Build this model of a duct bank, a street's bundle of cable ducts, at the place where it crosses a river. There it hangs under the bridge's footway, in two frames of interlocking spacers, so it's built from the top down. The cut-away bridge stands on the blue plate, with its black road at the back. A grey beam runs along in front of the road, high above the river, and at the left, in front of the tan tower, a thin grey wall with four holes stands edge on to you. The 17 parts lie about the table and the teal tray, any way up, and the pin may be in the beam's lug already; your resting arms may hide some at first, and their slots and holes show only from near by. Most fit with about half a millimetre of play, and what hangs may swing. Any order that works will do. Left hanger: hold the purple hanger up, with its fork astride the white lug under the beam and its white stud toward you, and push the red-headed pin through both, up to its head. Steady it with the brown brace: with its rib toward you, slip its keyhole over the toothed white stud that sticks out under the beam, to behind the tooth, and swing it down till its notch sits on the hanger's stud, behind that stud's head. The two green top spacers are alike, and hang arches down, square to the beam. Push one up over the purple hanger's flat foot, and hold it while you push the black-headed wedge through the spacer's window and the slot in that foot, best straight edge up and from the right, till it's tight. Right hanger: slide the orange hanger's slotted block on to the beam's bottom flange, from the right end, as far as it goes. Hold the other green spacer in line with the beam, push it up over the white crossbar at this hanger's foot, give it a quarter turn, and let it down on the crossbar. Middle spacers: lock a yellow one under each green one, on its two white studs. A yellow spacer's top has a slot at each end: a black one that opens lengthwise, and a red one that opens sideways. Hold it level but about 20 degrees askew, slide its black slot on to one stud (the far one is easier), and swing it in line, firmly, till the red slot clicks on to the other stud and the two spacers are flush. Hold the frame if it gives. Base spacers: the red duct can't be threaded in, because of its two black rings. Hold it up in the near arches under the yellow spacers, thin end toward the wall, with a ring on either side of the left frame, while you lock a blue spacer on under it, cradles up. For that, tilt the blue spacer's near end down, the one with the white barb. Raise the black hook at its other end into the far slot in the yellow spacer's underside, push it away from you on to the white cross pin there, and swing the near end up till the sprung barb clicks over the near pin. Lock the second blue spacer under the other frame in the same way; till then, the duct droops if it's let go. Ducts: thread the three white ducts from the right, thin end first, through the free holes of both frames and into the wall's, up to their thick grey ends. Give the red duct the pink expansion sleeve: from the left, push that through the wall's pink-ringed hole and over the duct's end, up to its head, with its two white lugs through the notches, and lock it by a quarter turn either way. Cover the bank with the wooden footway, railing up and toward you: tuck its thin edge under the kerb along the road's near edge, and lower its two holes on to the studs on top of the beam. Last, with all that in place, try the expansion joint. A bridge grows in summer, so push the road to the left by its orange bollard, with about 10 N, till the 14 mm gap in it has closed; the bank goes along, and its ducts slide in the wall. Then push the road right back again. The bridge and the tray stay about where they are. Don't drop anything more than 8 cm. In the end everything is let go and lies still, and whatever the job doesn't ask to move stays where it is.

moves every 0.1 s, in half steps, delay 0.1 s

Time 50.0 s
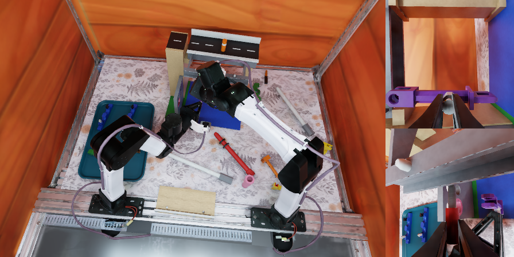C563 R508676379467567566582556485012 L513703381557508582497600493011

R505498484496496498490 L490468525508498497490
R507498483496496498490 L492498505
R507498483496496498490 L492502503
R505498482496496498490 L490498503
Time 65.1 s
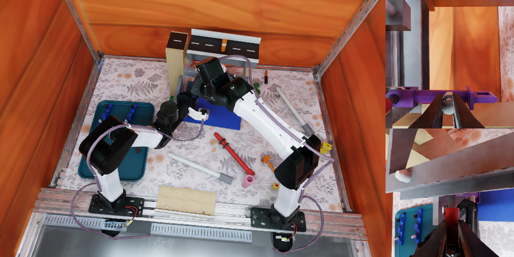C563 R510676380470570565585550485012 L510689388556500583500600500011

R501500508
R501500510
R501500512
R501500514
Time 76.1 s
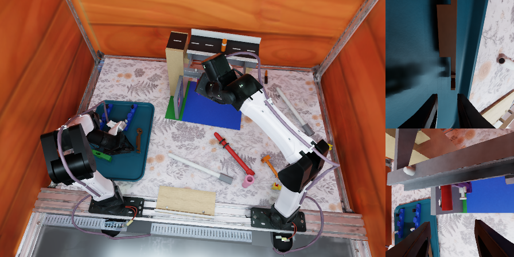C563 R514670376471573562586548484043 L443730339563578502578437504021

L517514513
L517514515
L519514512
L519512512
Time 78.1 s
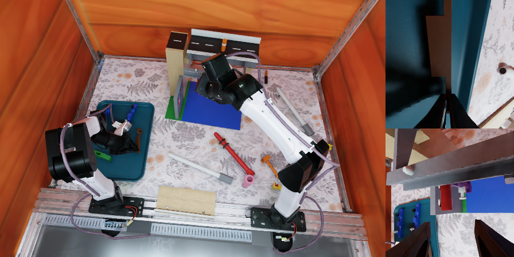C563 R514670376471573562586548483043 L447733341564577503577436505005

hold
hold
hold
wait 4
R512510495492500503500 L498480504
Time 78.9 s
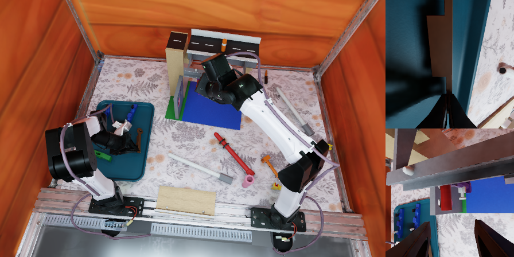C563 R514670376471573562586548483043 L448734341564577503577436505004

R521520488486500505500 L496462506502500502496
R546520470475504512500 L498434502
R571508458468506521500 L500414494
R597488430459514535495 L499420488505506508496
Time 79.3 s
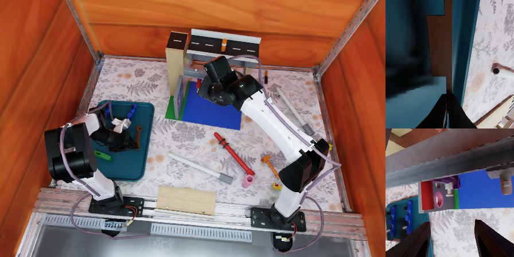C563 R518676374473578557586545478043 L447729342564577503577436504004

R609478405451518544495 L499436482505512514496
R604480375444522555500 L503480482510524521496
R591484358437524559500 L503510486519532531496
R570496352433528564500 L502524500531542542496
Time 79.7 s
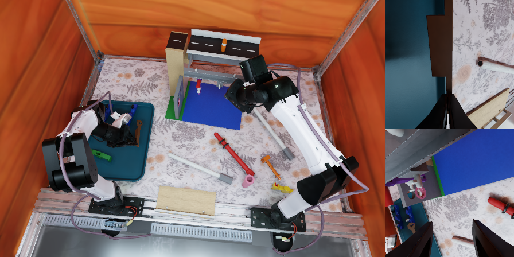C563 R540674363467583545573553456039 L449721342561579502579439495004

R554500355431530566500 L501528512542550549496
R540518374429534566500 L498526528553554554496
R531526393429538564500 L497524538559554555496
R525540418431542562500 L498514550565552555496
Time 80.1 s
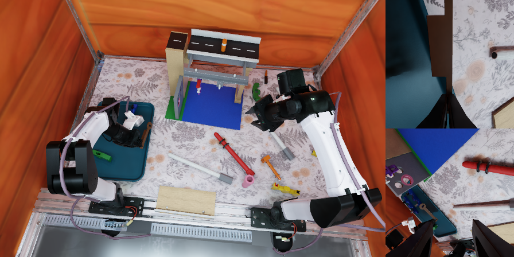C563 R553675347454583531550553431039 L452724342548588500583455468004

R523548436433546560500 L503506558568552553496
R520546448435550561500 L507492568572550550496
R517540457439552561500 L514482573574548550496
R511528459445552561500 L522468576580544548496
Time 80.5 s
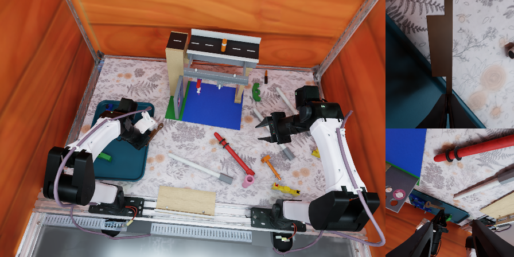C563 R562686338442579518517534408039 L457726345530595512574485434004

R507520463449550558500 L530456578584542545496
R499506468460542553500 L542446573584540543496
R494496474468536549500 L552438570586538541496
R486484481477524540500 L565444561582538544496
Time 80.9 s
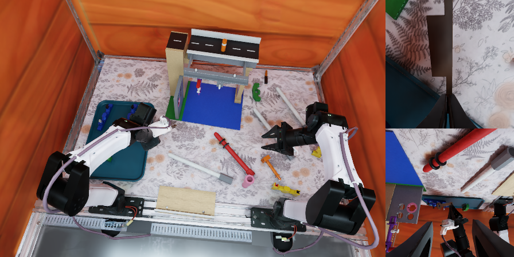C563 R568696333430569517484508402039 L467723351518591537545526415004

R483478487484518531500 L572452552578536546496
R481474489490510525500 L583452537580534546496
R481476489492508521500 L592456525580532546496
R483476491494506521500 L598446502584530541496
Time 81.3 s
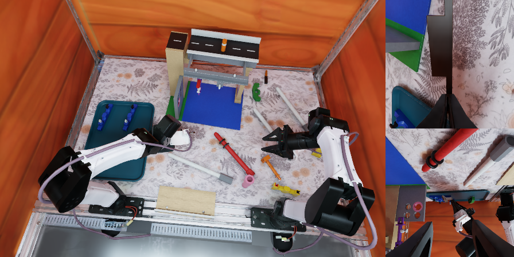C563 R568696332426565518477501403039 L483720352514580558509557418004

R485478491493506519500 L601434488585528537496
R485480491493504517500 L609414477588522525496
R489486491495502512500 L612398475589518515496
R492490495497502508500 L617386484587510503496
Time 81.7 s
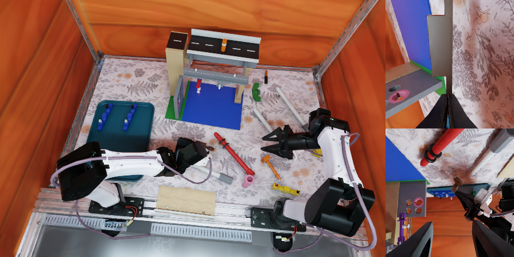C563 R567694331423561519475498403039 L503718343519562576472578444004

R496494496 L624374496584506495496
L631368509579498488496
L632370513577494484496
L613384509569488482496
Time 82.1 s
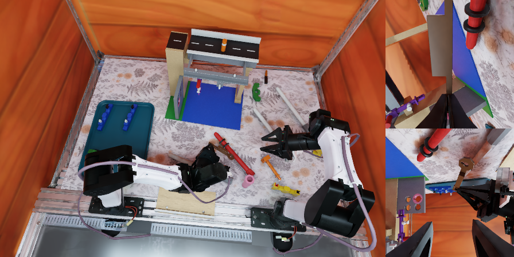C563 R566693331421559519474496403039 L525710338530536589457588479004

L593396503561482483496
R504502504502498496500 L556410499547480480496
R509500507503498492500 L530420500536478477496
R509500507503498492500 L498432504522478476496
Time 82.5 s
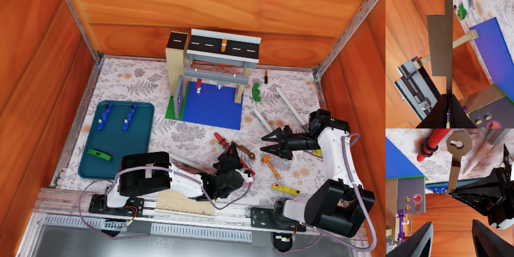C563 R566693331421559519474496403039 L544704336533512594454589505004

R509500507503498492500 L485442509514480477496
R509500507503498492500 L479452510508482477496
R509500507503498492500 L479460510504484478496
R509498507504498494500 L481466510502484478496
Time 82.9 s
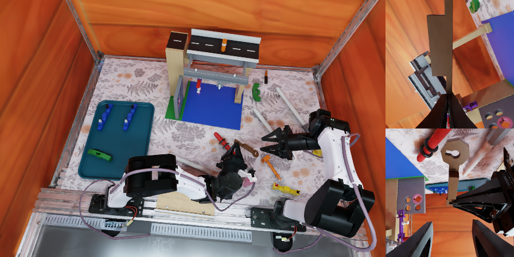C563 R566693331422559519474496403039 L545700336531505595455589510004

R506498505504498494500 L483470509502486478496
R504500504 L485474507500488480496
L488480505501492484496
L492488505499496490496
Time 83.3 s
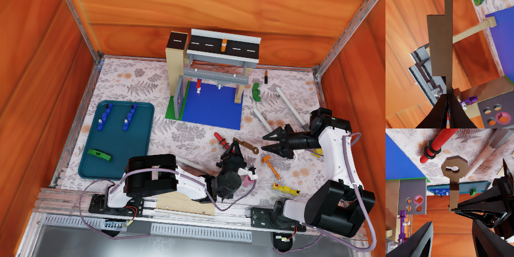C563 R567693331423561519474498403039 L544698336526502596459591509004

L496492502499498492496
L500496502
L500496502
hold
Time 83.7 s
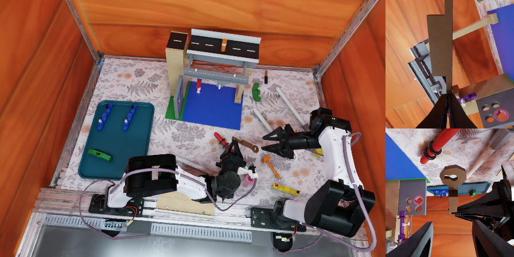C563 R567693331424562519475499403039 L543697336524501597462592509004

hold
hold
hold
hold
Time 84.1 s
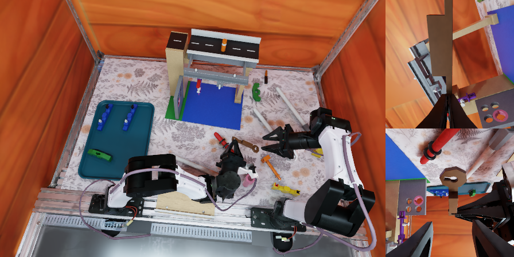C563 R567693331424562519475499403039 L543697336524501597463592508004

R496502506502500500500
R493506511506500500500
R489510513506500500500
R485516513508500499500
R479520510
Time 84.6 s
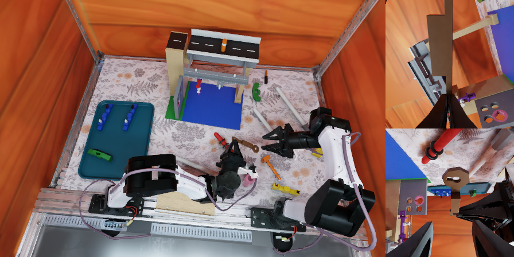C563 R567693332424562520475500403039 L543697336524501597463593508004

R476524506
R478522504
R478518506504504502500
R482518505504504500500
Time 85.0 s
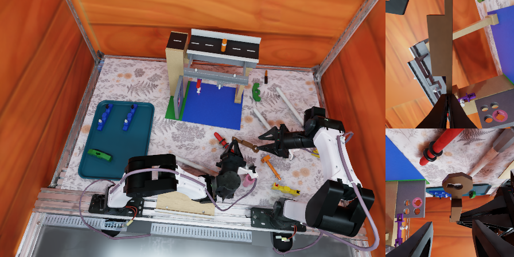C563 R564696333424562519476500403039 L543697336524501597463593508004

R484522505504504496500
R487520507506504496500
R486520505506504496500
R484516505504504500500
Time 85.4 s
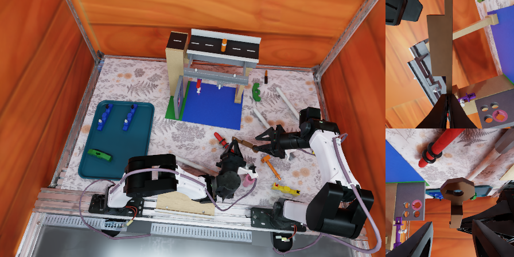C563 R562698333424562519476500403039 L543697336524501597463593508004

R482516503
R480514502502502502500
R480512502502502502500
R482510499502502504500
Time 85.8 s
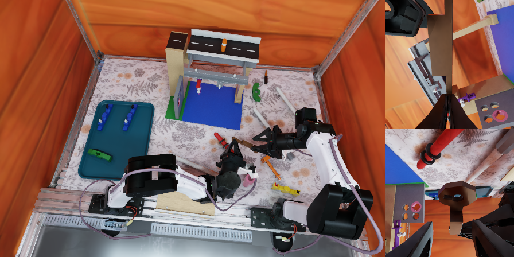C563 R560700334424562519475499403039 L543697336524501597463592508004

R484508497502504504500
R488506497
R490502499
R492502501
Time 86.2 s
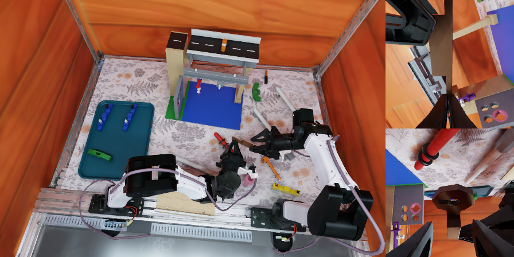C563 R558701333424562519474497403039 L543697336524501597463592508004

R492504501
R494502498
R496500500
hold
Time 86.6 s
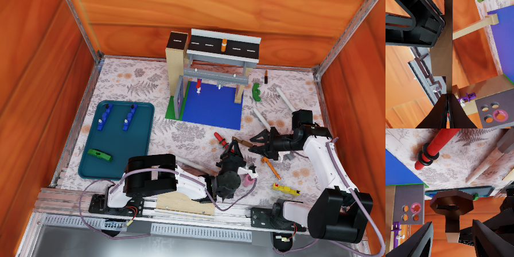C563 R558701333424562520474498404039 L543697336524501597463592508004

hold
hold
hold
hold
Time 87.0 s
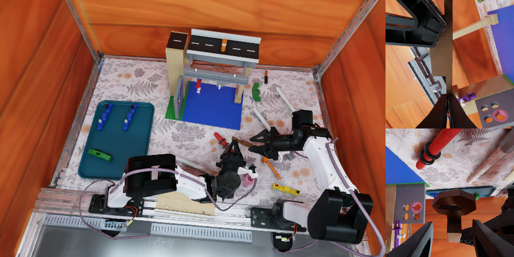C563 R557701333424561521473500404039 L543697336524501597463592508004

R498498498498498502461
R500498498498498500461
R500500498498498500483
R500500500500498500489
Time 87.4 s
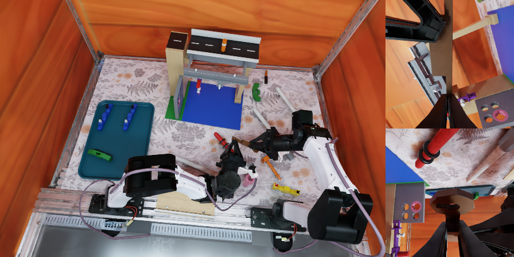C563 R557701333423561521473499404011 L543697337524501597463592508004

R500500500498500500489
R500500500498500500489
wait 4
L494516498501498508523
L486532497499498514523
L486532497499498514517
L486530499499498514500
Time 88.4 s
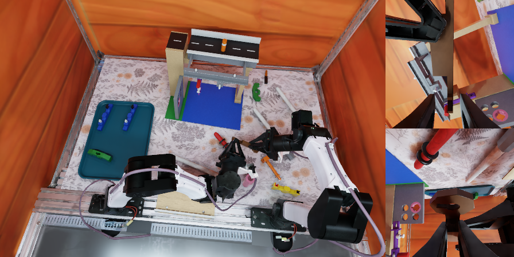C563 R557702333423561520473498404011 L543697336524502597462592508026

R500496502 L490524501499498512500
R500496502 L490520501499498510500
R500496502 L487510493500498506500
R500496502 L487500485500498502500
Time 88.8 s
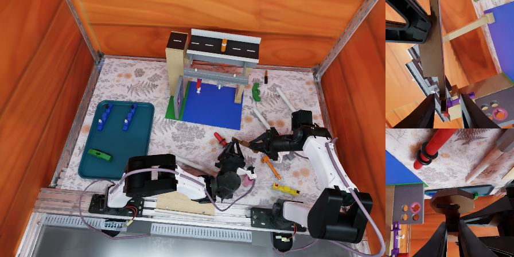C563 R557702333423561520473498404011 L542698336524503597459591508026

R500498504 L483496465
R500498502504498498490 L479494443
R498504506509494491490 L477500438
R497510510515490485490 L473506442
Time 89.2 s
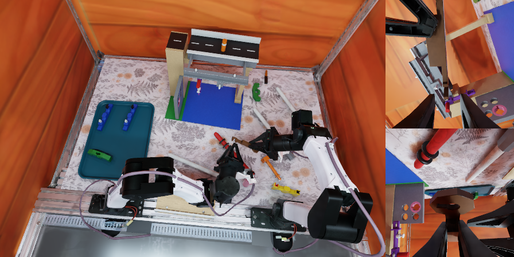C563 R557701333423561520473498404011 L541697332525502597459591508026

R496520524528486474490 L475506466500494500500
R497526538539482461490 L479506484500492500500
R495526559554480451490 L484504495500494498500
R494522575566480444490 L486504499
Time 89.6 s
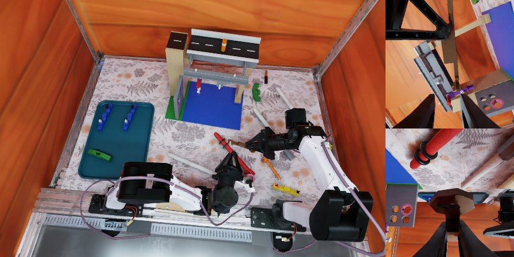C563 R554703333427566517484508402011 L540697325526502597458590509026

R491508591578482442490 L488504499
R490496601586486443490 L490504497
R483474608592492446490 L490502497
R477454612598496450490 L492502497
